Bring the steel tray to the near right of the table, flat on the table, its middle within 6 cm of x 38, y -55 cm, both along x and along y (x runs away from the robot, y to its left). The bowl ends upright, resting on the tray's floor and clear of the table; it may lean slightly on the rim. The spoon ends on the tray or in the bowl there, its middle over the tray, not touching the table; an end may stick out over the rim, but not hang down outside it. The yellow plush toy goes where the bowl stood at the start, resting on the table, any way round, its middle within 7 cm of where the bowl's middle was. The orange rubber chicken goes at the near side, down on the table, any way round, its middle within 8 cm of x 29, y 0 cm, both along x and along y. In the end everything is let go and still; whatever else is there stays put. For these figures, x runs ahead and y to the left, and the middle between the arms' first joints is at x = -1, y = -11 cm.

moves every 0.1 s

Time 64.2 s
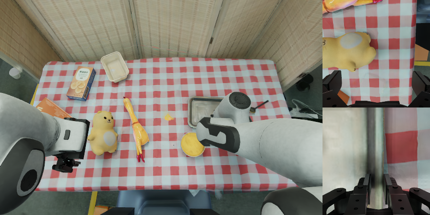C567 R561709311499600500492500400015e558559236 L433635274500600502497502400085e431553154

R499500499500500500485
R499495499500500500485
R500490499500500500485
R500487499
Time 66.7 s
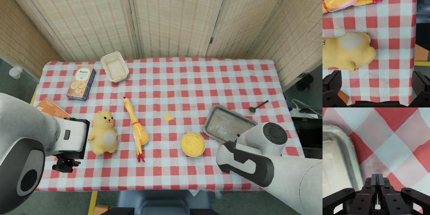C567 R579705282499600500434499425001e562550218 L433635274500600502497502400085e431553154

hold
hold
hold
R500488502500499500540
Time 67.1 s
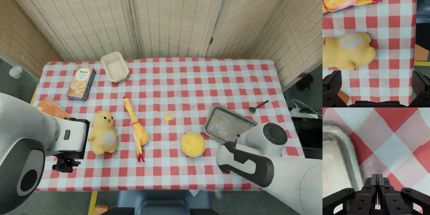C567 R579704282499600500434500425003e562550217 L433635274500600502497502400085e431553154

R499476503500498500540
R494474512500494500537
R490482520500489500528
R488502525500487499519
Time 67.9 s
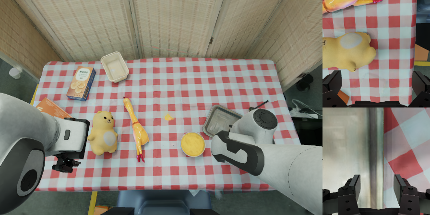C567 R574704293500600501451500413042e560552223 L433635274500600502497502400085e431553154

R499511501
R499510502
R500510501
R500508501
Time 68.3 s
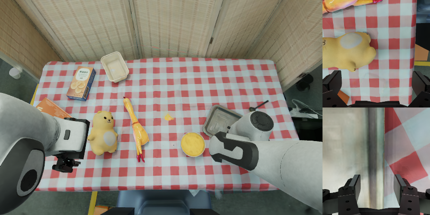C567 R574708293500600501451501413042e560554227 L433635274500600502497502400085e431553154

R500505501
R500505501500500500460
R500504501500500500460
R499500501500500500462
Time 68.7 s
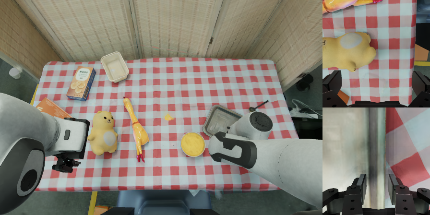C567 R574709293500600501451501413023e561555228 L433635274500600502497502400085e431553154

R499499500500500500472
R499500500500500500482
R499500499500500500485
R499495499500500500485
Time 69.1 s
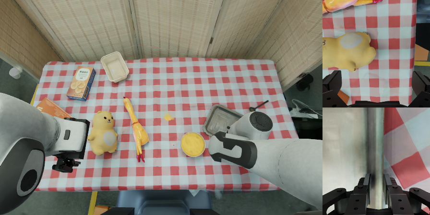C567 R574709293500600501451501413015e561554228 L433635274500600502497502400085e431553154

R499490499500500500485
R499487500
R500488500
R500495499
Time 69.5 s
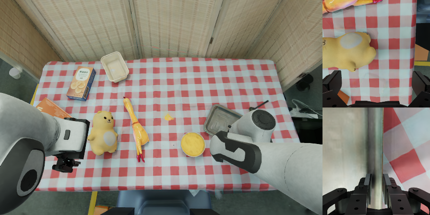C567 R574705293500600501451501413014e560552224 L433635274500600502497502400085e431553154

R500498499
hold
hold
R507500492500503500490
R513500484499506500490
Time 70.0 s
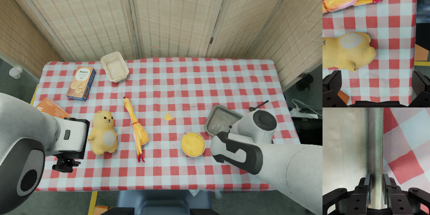C567 R576704291500600501449500414014e561552223 L433635274500600502497502400085e431553154

R519500477499508500490
R519500477500509500490
R517500478501508500490
R515500480500507500490
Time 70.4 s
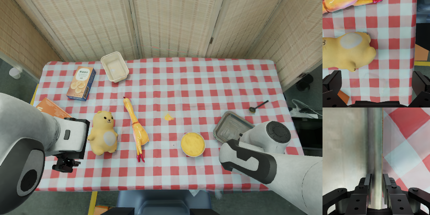C567 R583705282500600500438500421014e563550219 L433635274500600502497502400085e431553154

R510499487500505500490
R509500490500504500490
R508501490500504500490
R509502490500504500490
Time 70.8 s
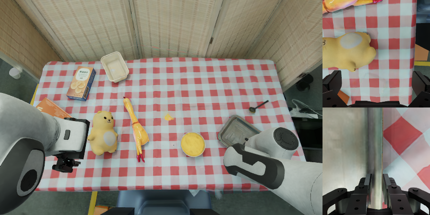C567 R587705278500600500434500425014e564550217 L433635274500600502497502400085e431553154

R506501493500503500490
R503501496
R503503496500502500490
R504504495
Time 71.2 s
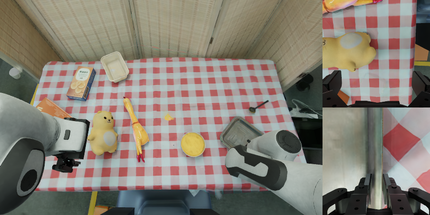C567 R588705276500600500432500427014e564550217 L433635274500600502497502400085e431553154

R505506494500502500490
R504507495
R503505497
R501503499
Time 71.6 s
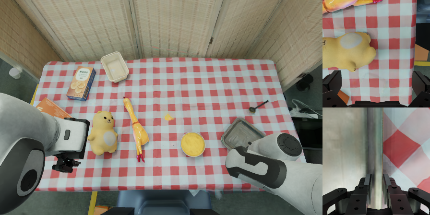C567 R590707274500600500431500428014e565550218 L433635274500600502497502400085e431553154

hold
hold
hold
R501501500500501501526
R500501500500501501526
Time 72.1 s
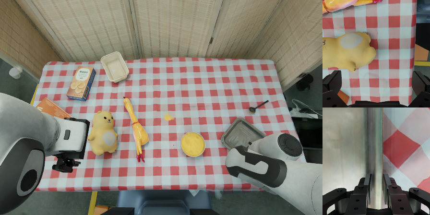C567 R590707274499600500430500429019e565550218 L433635274500600502497502400085e431553154

R500500500500500500525
R500499502500499499516
R500486501500500500507
R501474500
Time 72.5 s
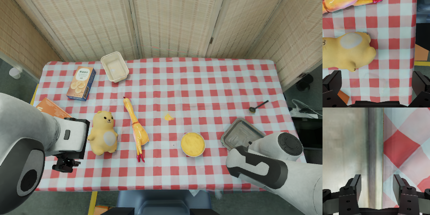C567 R590705275500600500430500428040e565550216 L433635274500600502497502400085e431553154

R503464505500497500500
R505465508500494500500
R510477517500489500500
R514485523499485500500
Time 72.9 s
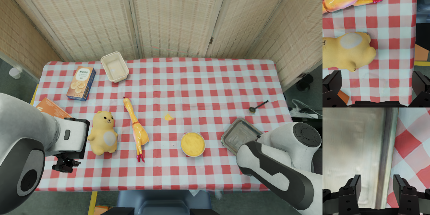C567 R593692280500600501440500420040e564546205 L433635274500600502497502400085e431553154

R516494527499484500495
R516497529499484501495
R516498529500484501500
R516497528500484501500
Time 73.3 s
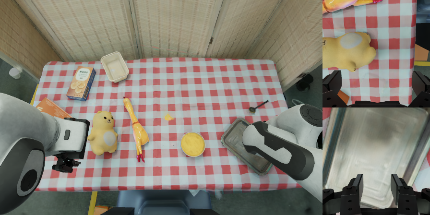C567 R599690292499600500461500408035e565549213 L433635274500600502497502400085e431553154

R516497527500484500500
R516497527500484500500
R516498528500483501500
R515498529500483501500
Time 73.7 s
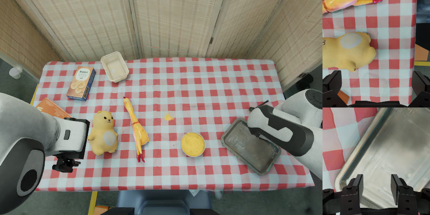C567 R606689304499600500486500401035e567552222 L433635274500600502497502400085e431553154

R516497529500484501500
R515497528499484500500
R515497528499484501500
R516497529500484501500
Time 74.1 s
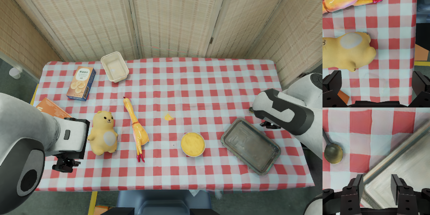C567 R612688316499600500510500401035e569556230 L433635274500600502497502400085e431553154

R517497529500483501500
R516497528500483500500
R515498528500484500500
R514498526500485500500
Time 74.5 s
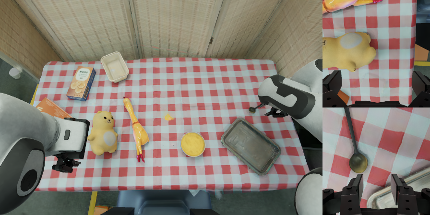C567 R618687328499600500535500406035e573562237 L433635274500600502497502400085e431553154

R510498517499491501500
R508498513499493501500
R507498512500492500500
R508498513500492500500
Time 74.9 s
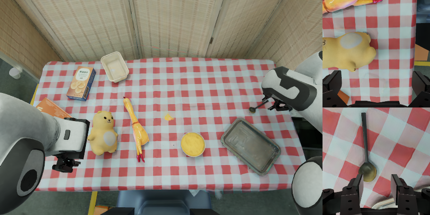C567 R622686334499600499546500411035e575565240 L433635274500600502497502400085e431553154

R506499510500494500500
R503499506500497500500
R503499505500497500500
R503499505500496500500
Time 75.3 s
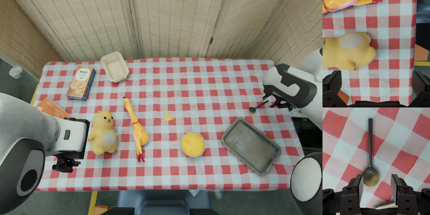C567 R623686336499600500551500414035e576567242 L433635274500600502497502400085e431553154

R504499507500496500500
R504499506499496500500
R504499507499496500500
R503499505
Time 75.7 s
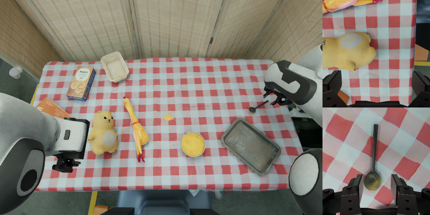C567 R624686339499600499555500417035e577569244 L433635274500600502497502400085e431553154

R501500502
hold
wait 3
R501511501501502500500
R501523502501504500500
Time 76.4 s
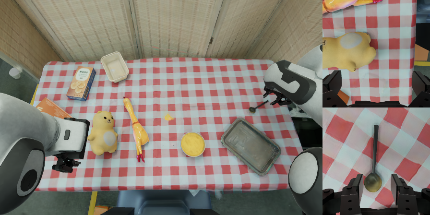C567 R625688339499600499554500416035e578570245 L433635274500600502497502400085e431553154

R500535504501505500500
R500535505501504500500
R500529504
R501526502
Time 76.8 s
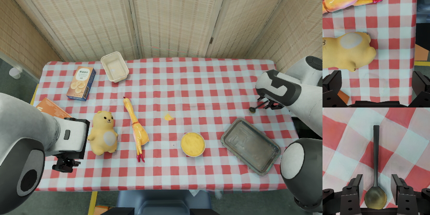C567 R625702340499600500550500413035e580576250 L433635274500600502497502400085e431553154

R500522502
R500518502
R500512502
R500509501
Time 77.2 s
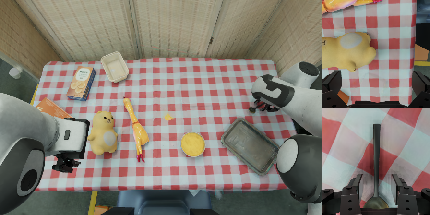C567 R625709340499600500550500413035e581580252 L433635274500600502497502400085e431553154

R500505501500501500465
R500502501500501500465
R500499502500500500469
R500499501500500500479
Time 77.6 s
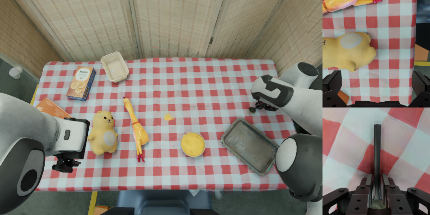C567 R625710341499600500550500413009e581581253 L433635274500600502497502400085e431553154

R500500500500500500489
R500501500500500500493
R500491500500500500493
R500481500500500500493
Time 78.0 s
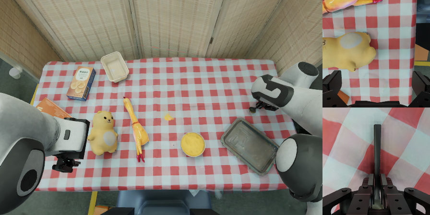C567 R625708341499600500550501413007e581580252 L433635274500600502497502400085e431553154

R500474499
R499475498
R500482498
R500485499
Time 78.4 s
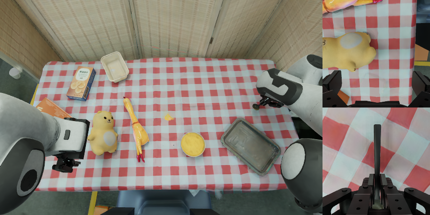C567 R625699341499600500550501413007e579576249 L433635274500600502497502400085e431553154

R500491498
R500497498
hold
hold
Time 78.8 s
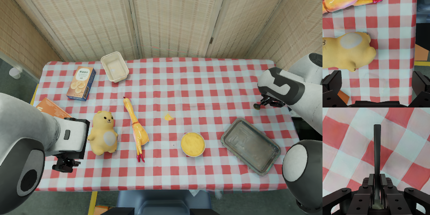C567 R625698341499600500550500413007e579574248 L433635274500600502497502400085e431553154

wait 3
R492499491500498500493
R484499482500497500493
R477499474500495500493
R477499473501495500493
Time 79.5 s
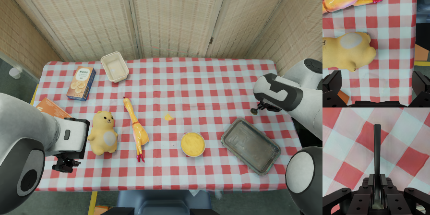C567 R618697333499600499554500416007e576569244 L433635274500600502497502400085e431553154

R478500473501495500493
R478500473500495500493
R477500474500495500493
R477500475501495500493
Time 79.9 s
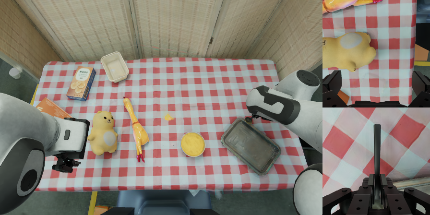C567 R609698322499600499560500420007e573562237 L433635274500600502497502400085e431553154

R478500474501495500493
R478499473500495500493
R478499474500495500493
R477499474500494499493
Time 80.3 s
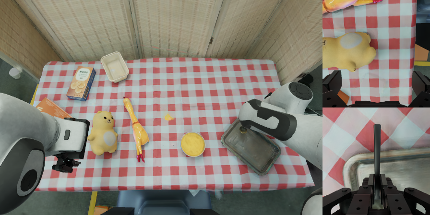C567 R600698311499600499566500425007e570557231 L433635274500600502497502400085e431553154

R478503474500494499493
R480506477500496500493
R488505486
R493508492501498500493
